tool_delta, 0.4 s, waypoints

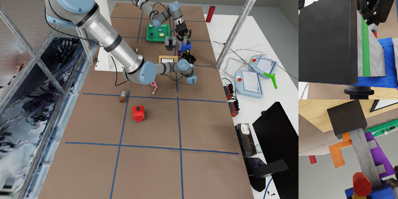R 332 836 1056, 4 1 100, -96 -29 4, 24. L 334 811 1162, 44 85 -27, -88 47 3, 27. Camera 1005, 1 82 57, 100 -1 0

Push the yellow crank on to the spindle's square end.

R500500500500500500476 L506501501500500500473
